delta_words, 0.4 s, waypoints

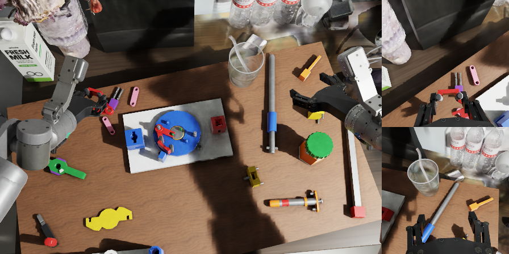R 255 816 368, -42 58 70, 87 3 50, 72. L -229 892 376, 22 71 67, 95 1 -31, 41. Camera 1042, 0 95 32, 100 0 0

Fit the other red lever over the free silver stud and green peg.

L right 161 up 23 near 28 cw 15 close 12
